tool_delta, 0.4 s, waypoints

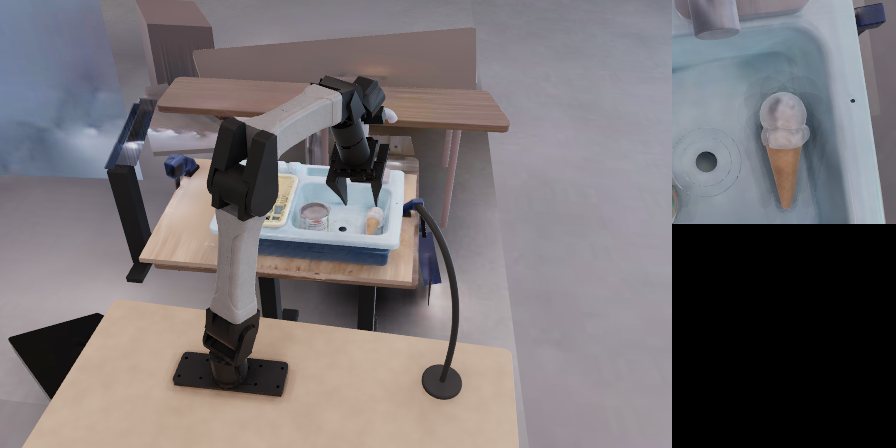R 50 717 960, 24 93 26, 95 -16 -27, 62. Camera 864, 0 63 78, 100 0 0

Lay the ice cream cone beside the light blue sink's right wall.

R503500499500501500500
